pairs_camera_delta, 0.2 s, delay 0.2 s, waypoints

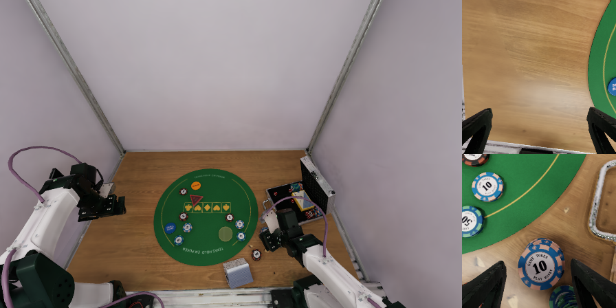R 149 326 759, -31 24 92, 85 -37 38, 59. L -453 224 690, -4 57 82, 98 -14 15, 88. Camera 817, 1 -69 -72

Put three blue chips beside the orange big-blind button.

R: position x=-2 y=-5 z=+4 rotation rx=+1.7 ry=-0.4 rz=+0.2 grip=+1 | L: position x=+0 y=+0 z=-1 rotation rx=+0.2 ry=+0.1 rz=+0.2
